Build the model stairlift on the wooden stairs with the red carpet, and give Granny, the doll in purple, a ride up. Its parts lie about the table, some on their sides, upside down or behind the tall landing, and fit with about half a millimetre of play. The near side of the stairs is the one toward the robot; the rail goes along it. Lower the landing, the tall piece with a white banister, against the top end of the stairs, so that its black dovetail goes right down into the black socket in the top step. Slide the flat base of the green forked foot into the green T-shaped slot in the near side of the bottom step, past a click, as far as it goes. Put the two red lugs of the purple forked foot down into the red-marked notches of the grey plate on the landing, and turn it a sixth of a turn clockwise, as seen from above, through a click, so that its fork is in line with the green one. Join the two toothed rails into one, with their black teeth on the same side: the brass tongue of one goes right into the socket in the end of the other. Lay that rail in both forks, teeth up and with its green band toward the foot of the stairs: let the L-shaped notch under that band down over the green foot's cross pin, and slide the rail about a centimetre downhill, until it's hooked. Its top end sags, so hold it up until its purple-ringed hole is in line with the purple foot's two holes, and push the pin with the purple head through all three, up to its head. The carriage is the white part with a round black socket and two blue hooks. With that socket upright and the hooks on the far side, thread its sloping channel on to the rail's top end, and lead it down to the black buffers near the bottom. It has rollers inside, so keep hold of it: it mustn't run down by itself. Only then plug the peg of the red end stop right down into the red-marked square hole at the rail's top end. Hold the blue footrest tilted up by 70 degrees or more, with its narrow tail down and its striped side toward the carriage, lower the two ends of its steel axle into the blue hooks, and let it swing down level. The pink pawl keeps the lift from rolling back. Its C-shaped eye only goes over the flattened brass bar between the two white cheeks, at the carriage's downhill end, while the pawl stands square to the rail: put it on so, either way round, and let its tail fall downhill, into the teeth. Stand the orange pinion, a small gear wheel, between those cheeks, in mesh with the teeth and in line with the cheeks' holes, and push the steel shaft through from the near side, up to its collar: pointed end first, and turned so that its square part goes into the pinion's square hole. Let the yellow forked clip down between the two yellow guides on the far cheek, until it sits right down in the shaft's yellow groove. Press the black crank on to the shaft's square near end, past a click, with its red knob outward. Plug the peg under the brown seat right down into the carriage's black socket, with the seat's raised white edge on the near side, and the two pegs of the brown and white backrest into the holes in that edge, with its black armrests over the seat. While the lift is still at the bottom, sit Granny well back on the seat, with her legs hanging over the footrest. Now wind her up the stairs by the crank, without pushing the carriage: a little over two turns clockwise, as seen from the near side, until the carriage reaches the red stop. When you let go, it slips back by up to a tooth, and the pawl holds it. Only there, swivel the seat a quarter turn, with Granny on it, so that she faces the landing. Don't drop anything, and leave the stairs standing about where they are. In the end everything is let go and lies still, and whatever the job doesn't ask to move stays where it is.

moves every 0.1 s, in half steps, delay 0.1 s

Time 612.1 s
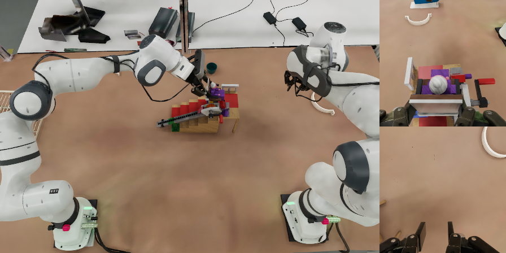C564 R615733412500600500593500462036e610634296 L521727410567574494492499400063e372672358

L501502510490502497490
L501502510490502497490
L501502510492502498490
L502502508
L501500505
